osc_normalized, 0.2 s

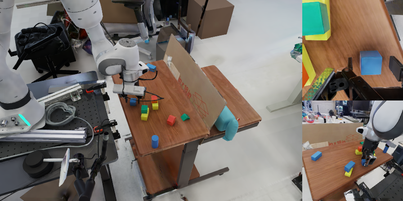R 472 10 21, 0 1 -100, -91 41 0, 61. Camera 346 -739 837, 19 65 -73, 96 -29 -1

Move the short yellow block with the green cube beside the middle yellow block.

[-0.001, -0.004, 0.136, 0.005, 0.000, 0.001, -0.36]
